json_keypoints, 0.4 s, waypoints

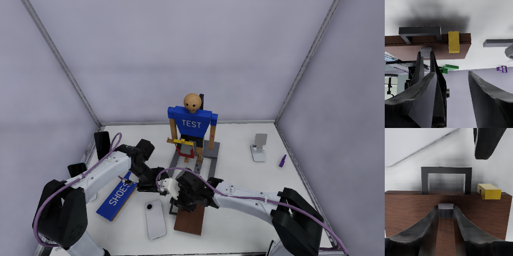R 205 22 75, 13 57 -81, 98 -22 0, 20. L 267 88 122, -9 -41 -91, 98 -21 0, 40. Camera -79 -18 836, 69 -1 -72, -2 -100 0
{"right": {"points": [189.0, -46.2, 172.7, 185.1, 26.3, 75.1, 224.0, 17.6, 75.2]}, "left": {"points": [277.9, 137.6, 230.7, 296.6, 81.9, 121.9, 237.8, 94.4, 122.0]}}

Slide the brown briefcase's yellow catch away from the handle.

{"right": {"points": [186.2, -51.4, 137.1, 186.1, 22.3, 41.0, 218.7, 15.0, 41.2]}, "left": {"points": [260.3, 135.8, 193.9, 278.8, 80.5, 84.8, 220.1, 92.9, 85.1]}}
